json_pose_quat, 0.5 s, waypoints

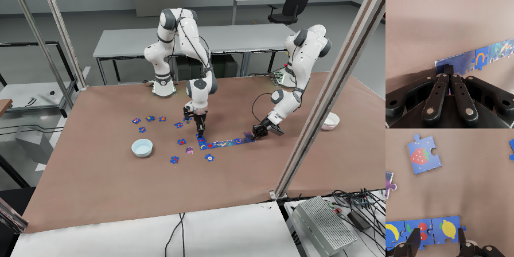R 527 -322 38, 2 0 -100, -100 -1 -2, 53. L 588 7 16, 1 -57 -82, 1 -82 57, 0. Camera 1492 -486 987, -73 9 -68, 12 99 0
{"right": {"position": [0.527, -0.322, 0.038], "rotation": [0.006, -0.711, 0.703, -0.007], "gripper": 0.053}, "left": {"position": [0.588, 0.007, 0.016], "rotation": [0.297, 0.955, 0.008, 0.004], "gripper": 0.000}}

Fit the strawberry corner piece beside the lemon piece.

{"right": {"position": [0.528, -0.347, 0.038], "rotation": [0.001, -0.391, 0.920, 0.001], "gripper": 0.057}, "left": {"position": [0.588, 0.006, 0.011], "rotation": [0.297, 0.955, 0.008, 0.002]}}
